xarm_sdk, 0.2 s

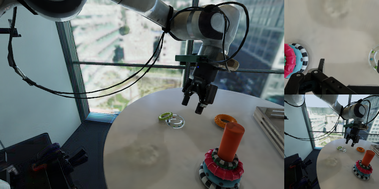R 626 -170 125, -44 -3 -90, 39 89 -22, 88. Camera 204 -434 436, 54 70 -47, 79 -62 -1
arm.set_servo_cartesian([625.6, -170.0, 124.6, -166.0, -22.7, 151.0])
arm.set_gripper_position(850)

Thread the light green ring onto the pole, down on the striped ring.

arm.set_servo_cartesian([638.2, -131.7, 115.0, -167.0, -19.7, 137.0])
arm.set_gripper_position(848)
